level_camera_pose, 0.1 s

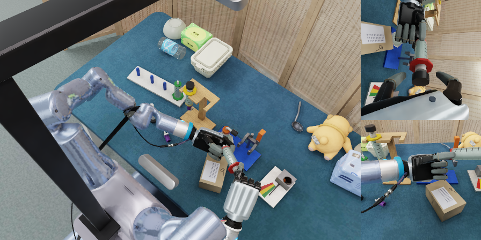R 180 971 385, 17 38 91, 15 -92 36, 57, tips 3 62 133, 5 139 141, -7 87 84, -25 86 81, -44 91 80. L 151 1002 471, 40 -51 -76, 87 48 13, 29, tips -1 68 136, 1 121 144, 11 83 87, 29 84 82, 48 90 80. Camera 1196, 0 86 51, 100 0 0
R545743346517538591515408536057t500500500i500500500m500500500r500500500l500500500 L538750368540449424587548513029t500500500i500500500m500500500r500500500l500500500

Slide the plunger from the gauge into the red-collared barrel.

R545743347507537593524409534064t500501500i500499500 L538750368540449424587548513000i500499500
